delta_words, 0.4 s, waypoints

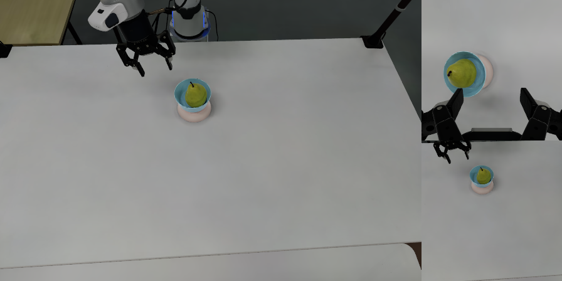R -142 567 488, 25 94 -21, -97 23 -10, 82. Camera 755, 2 90 43, 100 -2 0

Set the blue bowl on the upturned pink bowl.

R left 17 up 7 near 2 tipaway 1 tipleft 2 open 7
